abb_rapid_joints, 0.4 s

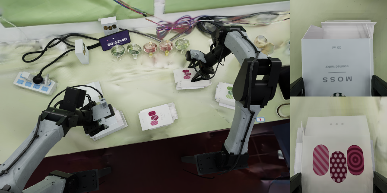R joints -7 134 107 -80 -35 -94, 396 -263 47, -17 61 -78, 96 -7 -26, 77. L joints -21 80 46 -41 21 50, 232 158 69, 9 -42 -90, -96 -28 3, 73. Camera 62 3 809, 31 -4 -95, -14 -99 0
T_ROB_R: MoveAbsJ [-7.3,134.4,106.9,-79.8,-35.4,-93.6], vmax, fine, tool0;
T_ROB_R: g_MoveTo 77.0;
T_ROB_L: MoveAbsJ [-21.1,80.2,46.0,-41.0,21.0,49.6], vmax, fine, tool0;
T_ROB_L: g_MoveTo 73.0;

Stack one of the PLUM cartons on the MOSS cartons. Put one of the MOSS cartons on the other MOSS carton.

T_ROB_R: MoveAbsJ [-7.4,133.8,107.6,-79.9,-35.6,-93.7], vmax, fine, tool0;
T_ROB_R: g_MoveTo 74.9;
T_ROB_L: MoveAbsJ [-21.2,80.6,47.0,-41.0,20.8,49.5], vmax, fine, tool0;
T_ROB_L: g_MoveTo 98.0;
